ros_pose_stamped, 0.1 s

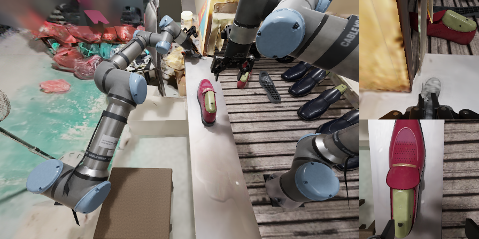R 358 -185 617, 0 0 -100, 4 -100 0, 88. L 811 -123 438, 8 -72 -69, -99 -11 0, 13. Camera -117 2 1024, 56 1 -83, 2 -100 0
right_pose: {position: {x: 0.3579, y: -0.1853, z: 0.6166}, orientation: {x: 1.000, y: 0.018, z: -0.001, w: 0.001}}
right_gripper: {position: 0.0876}
left_pose: {position: {x: 0.8114, y: -0.1226, z: 0.4375}, orientation: {x: 0.686, y: -0.614, z: 0.292, w: 0.260}}
left_gripper: {position: 0.0125}

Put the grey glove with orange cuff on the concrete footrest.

right_pose: {position: {x: 0.3580, y: -0.1853, z: 0.6167}, orientation: {x: 1.000, y: 0.018, z: -0.002, w: 0.001}}
left_pose: {position: {x: 0.8101, y: -0.1218, z: 0.4416}, orientation: {x: 0.688, y: -0.611, z: 0.292, w: 0.259}}
left_gripper: {position: 0.0003}
